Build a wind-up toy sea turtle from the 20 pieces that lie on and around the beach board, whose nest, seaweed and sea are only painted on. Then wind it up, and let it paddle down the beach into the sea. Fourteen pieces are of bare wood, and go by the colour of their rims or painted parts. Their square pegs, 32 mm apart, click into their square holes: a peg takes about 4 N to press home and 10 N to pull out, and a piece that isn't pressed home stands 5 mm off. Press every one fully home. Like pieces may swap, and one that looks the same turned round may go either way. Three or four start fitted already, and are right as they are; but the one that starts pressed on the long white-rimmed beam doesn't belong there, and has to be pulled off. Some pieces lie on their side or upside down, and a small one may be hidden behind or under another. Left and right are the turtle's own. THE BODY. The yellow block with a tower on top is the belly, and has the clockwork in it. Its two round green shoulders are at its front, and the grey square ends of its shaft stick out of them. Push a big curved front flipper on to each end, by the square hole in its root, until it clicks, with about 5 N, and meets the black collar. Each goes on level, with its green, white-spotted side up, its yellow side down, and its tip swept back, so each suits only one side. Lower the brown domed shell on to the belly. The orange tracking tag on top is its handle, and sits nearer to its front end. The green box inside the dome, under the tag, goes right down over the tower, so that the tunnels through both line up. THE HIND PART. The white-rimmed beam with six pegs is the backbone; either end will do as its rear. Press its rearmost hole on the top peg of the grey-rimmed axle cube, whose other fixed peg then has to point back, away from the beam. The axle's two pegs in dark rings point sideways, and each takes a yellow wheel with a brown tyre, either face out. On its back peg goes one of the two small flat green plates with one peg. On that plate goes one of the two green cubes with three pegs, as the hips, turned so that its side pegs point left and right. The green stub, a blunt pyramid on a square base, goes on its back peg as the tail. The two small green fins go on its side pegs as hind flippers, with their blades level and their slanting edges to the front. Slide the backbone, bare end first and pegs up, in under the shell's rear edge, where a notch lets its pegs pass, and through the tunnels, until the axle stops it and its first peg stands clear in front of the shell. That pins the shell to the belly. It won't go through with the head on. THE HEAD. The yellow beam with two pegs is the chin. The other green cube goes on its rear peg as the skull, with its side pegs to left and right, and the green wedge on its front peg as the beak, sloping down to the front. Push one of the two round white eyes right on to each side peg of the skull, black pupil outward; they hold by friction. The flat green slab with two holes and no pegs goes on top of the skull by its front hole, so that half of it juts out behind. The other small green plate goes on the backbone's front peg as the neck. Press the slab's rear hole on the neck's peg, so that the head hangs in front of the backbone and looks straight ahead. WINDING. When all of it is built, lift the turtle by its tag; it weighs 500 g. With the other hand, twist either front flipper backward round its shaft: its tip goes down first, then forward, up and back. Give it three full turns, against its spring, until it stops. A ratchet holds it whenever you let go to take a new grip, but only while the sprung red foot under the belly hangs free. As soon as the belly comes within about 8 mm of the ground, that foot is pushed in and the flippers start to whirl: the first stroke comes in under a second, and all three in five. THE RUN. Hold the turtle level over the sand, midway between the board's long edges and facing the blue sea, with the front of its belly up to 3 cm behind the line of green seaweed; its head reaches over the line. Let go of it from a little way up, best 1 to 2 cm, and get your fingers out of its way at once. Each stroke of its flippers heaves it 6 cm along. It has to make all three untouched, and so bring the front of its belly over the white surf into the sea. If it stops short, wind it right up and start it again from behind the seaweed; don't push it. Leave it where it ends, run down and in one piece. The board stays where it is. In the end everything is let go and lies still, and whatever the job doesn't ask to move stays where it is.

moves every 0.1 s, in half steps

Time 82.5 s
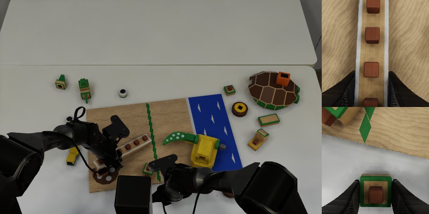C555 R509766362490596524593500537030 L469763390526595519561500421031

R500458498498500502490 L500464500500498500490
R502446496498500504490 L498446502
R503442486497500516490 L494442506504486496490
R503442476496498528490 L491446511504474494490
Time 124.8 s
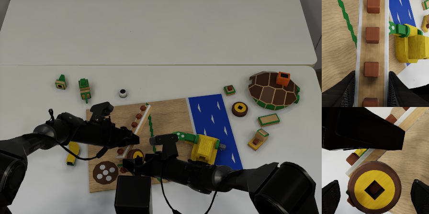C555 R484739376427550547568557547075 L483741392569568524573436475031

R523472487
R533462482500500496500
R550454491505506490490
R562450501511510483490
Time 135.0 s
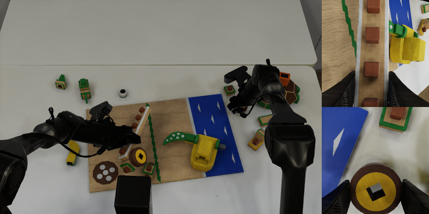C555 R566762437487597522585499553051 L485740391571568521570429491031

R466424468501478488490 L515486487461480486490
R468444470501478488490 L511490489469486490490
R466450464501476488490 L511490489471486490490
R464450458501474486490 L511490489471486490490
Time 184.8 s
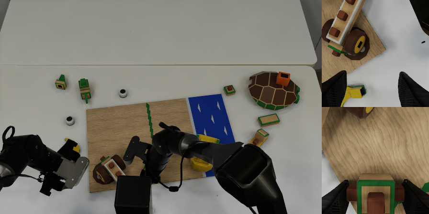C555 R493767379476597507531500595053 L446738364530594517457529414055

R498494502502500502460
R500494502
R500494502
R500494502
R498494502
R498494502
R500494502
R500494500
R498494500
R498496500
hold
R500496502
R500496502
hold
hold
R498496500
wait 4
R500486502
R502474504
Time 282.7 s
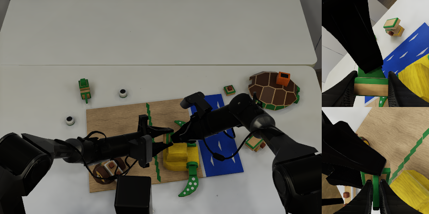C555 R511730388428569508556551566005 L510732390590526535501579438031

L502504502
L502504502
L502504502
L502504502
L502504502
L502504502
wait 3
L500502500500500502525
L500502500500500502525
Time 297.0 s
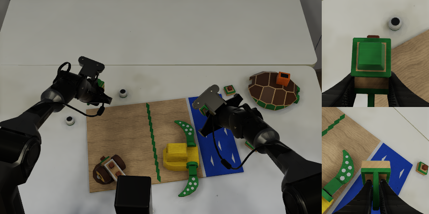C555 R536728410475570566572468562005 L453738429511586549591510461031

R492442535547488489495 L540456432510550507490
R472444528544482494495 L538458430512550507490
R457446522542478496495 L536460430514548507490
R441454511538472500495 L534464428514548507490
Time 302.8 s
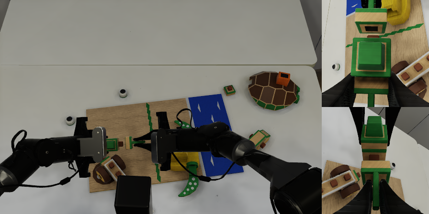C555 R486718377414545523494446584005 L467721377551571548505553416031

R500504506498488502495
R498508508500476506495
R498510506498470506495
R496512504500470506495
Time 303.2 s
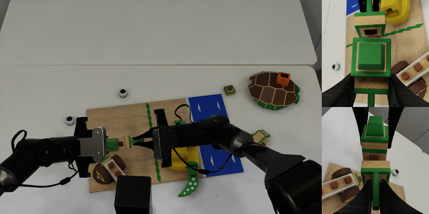C555 R485719379411543512486447583005 L467721377551571548505553416031

R494508502500482504495
R492504502500494504495
R492502502
R492500502
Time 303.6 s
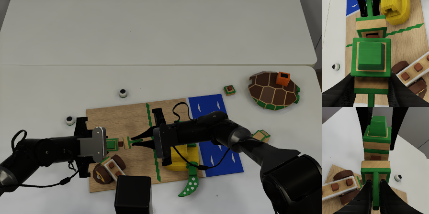C555 R485720379409542508482447583005 L467721377551571548505553416031

R492500502
R492500502498502502495
R494500500
R492500496
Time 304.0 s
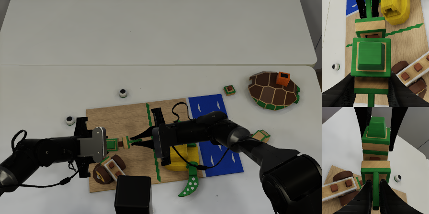C555 R484720379409542508483447583005 L467721377551571548505553416031

R493498488
R495496478500500502495
R494496472
R492496468
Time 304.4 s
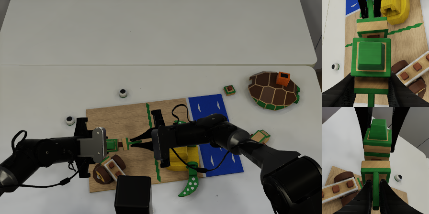C555 R484720378410542509484447583005 L467721377551572548505553415031

R493496474500508500495
R491494474498516498495 L498498502
R491494478498522496495 L498498504
R491494484498524496495 L498498504
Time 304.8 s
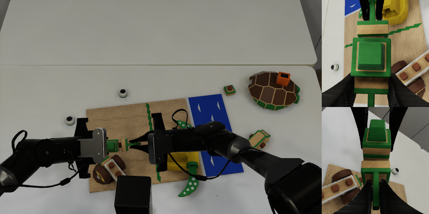C555 R483720377413545520492446584005 L467721377551572548504553415031

R493496490498514500495 L498498504
R498498498
R498498504498498502495
R500498506
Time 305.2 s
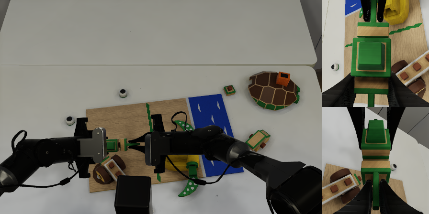C555 R483720377414545523495447584005 L467721377551572548505553415031

R498498502
hold
hold
hold
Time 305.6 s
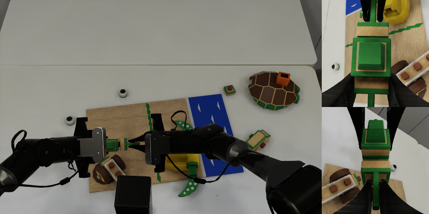C555 R483720377414545523495447584005 L467721377551571548505553416031

hold
R500498500
hold
hold
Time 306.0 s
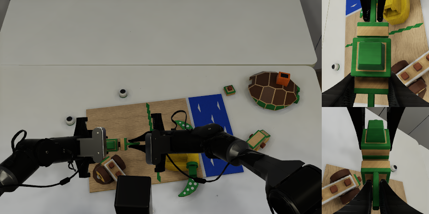C555 R483720377413545522494447585005 L467721377551571548505553416031

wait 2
R490498497 L510494499500500496490
R478498493 L518490501500500494490
R469498488500498500495 L524488499500500492490
R465498482 L530488494498502492490
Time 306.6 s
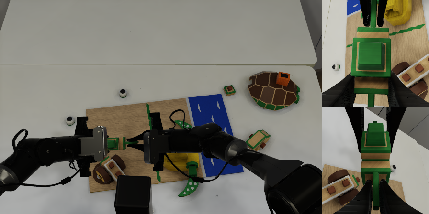C555 R482720378414545523495446584005 L467721378551571549506553416031

R473502477498492504495 L526488493500504494490
R476504473494488506495 L526486493498504492490
R475492475498492502495 L526486491498504492490
R473482475502496498495 L526484491500504492490
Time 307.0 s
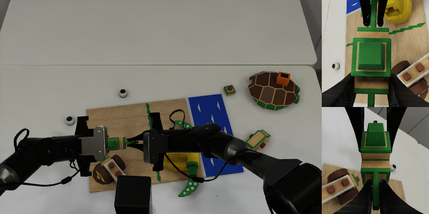C555 R482720378414546523495447584005 L467722378550572549506553415031

R481486479500498500495 L515490487498504496490
R487490479 L507496484498504498490
R489494481498494506495 L503498484498506500490
R493496484500496504495 L501498484
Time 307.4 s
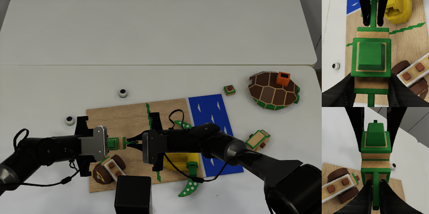C555 R482720378415546524495447584005 L467722378550572548506553415031

R497498490500498502495 L497500486498504500490
R502500496502500500495 L495502488
R508502500502502498495 L493504490498502502490
R508502500 L493504490
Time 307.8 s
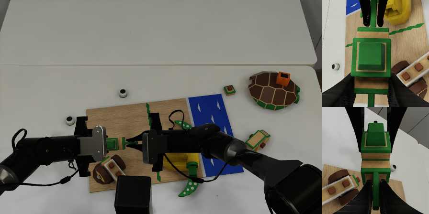C555 R482720378414546523495447585005 L467721378551571548506553415031

R506502498 L495504490
R504502498 L495504490
R502502496 L498502492500500502490
R500502496500500500495 L500498496500500500490
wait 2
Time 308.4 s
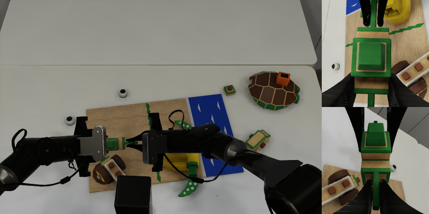C555 R481720378414546523495447584005 L467721378551572548506553415031

R500500496
R500500496
hold
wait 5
R502504500
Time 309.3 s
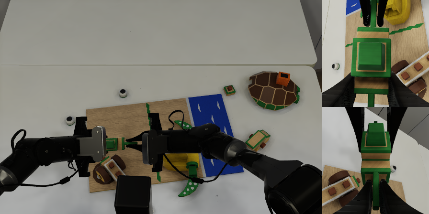C555 R481719377414545523495447584005 L467721378551572548506553415031

L500502500500500500525
L500502500500500500525
L500502500500500500520
hold
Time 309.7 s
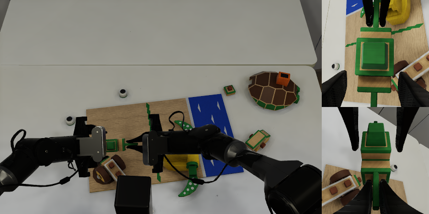C555 R482720377414546523495447585005 L467721377551571548506553415054

R500498504
hold
hold
R522512503500510496495 L496492496
R542528504499520490495 L490482493
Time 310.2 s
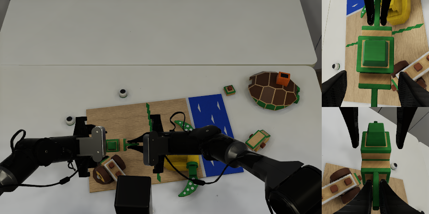C555 R483721377416547525496447585005 L466720377551571548506553415055

R560542503497528486495 L483476487
R568550502497530482495 L479472483500498502500
R568548500497528482495 L479470483
R570548496497526482495 L474476497502492502500
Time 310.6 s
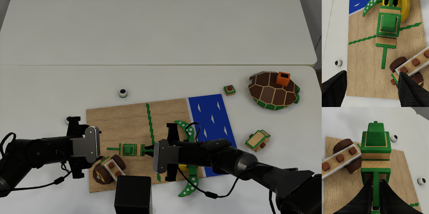C555 R495729377426556538505449586005 L463716375550571549507553416055

R572548492497524482495 L469480512504486502500
R573550488495524482495 L465482520504482502500
R552534493497518486495 L475486515504486502500
R552532491497516486495 L473496526504482502500
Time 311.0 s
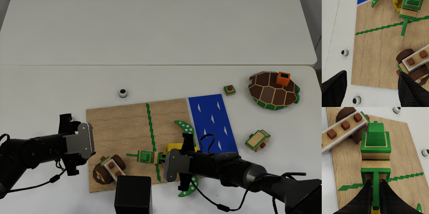C555 R506737375437563545511450586005 L458715377545571555514555418055

R557536487497516486495 L468506536504478502500
R569544480495518482495 L462512544504472502500
R551534485497514486495 L472516534500480502500
R543524486496510494495 L464512544504474500500
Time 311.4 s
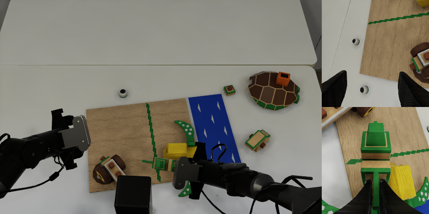C555 R515743372446569548514451586005 L453714383538568563525558422055

R539518482496504500495 L455508557510466499500
R523494489499494514495 L446500569516460495500
R504470498504486528495 L444496573520460493500
R488444507512480539495 L452486575523462489500
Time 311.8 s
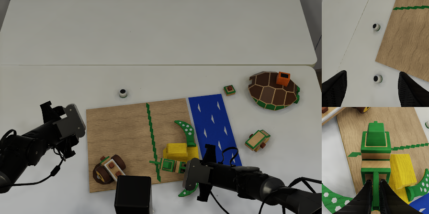C555 R519742371441565548517452586005 L445715393525562575542562434055

R484432507518476541495 L458482572527466484500
R491422511522478541495 L472478570529474476500
R495418512524482543495 L484476565528482472500
R488424529522490537495 L503480552524492469500
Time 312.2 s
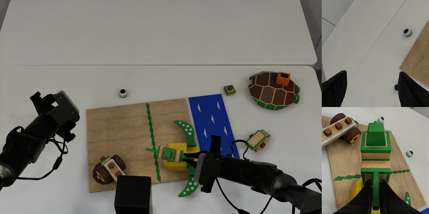C555 R518730374424544548520447582005 L440711404519546586559565452055

R478432545520496529495 L514486539518500467500
R477446551513502523495 L518492527512504469500
R474458564507510520495 L525500517506510472500
R466470572503514518495 L533506508501514474500
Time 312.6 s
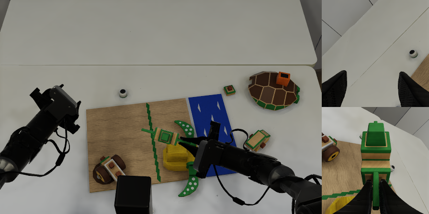C555 R515722382421531553529444577005 L443709409527536590569557456055

R460474578501516516495 L536510506498516472500
R471484558499514510495 L526510503497512480500
R467488556497514510495 L528514496495514482500
R457490560495516514495 L530518492493514480500
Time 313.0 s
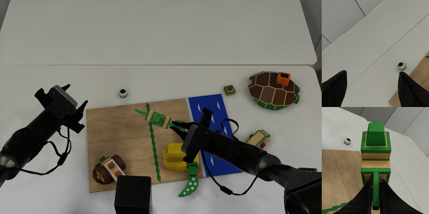C555 R509720393424527559539447575005 L447710409537532587573548451055

R448488569495518516495 L535522490489518477500
R463490552497514512495 L526520493491514482500
R457496549495514512495 L525520489489514485500
R445502549491514515495 L527524486487514483500
